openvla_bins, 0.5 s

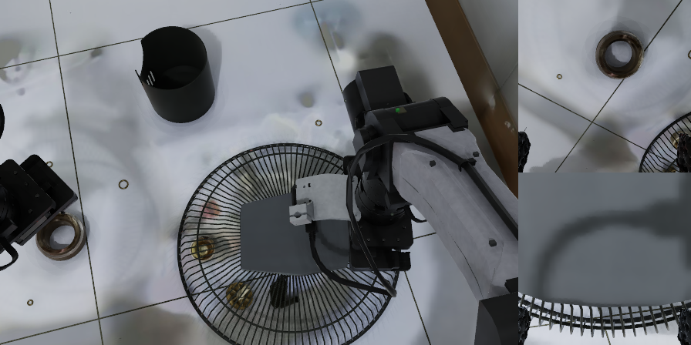R 134 69 762, 0 41 91, 0 -91 41, 94. L -253 68 658, -3 30 95, 69 -68 23, 93. Camera 787, 0 -38 -93

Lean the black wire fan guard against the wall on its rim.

125 131 127 128 128 128 255 128 128 128 128 128 128 255
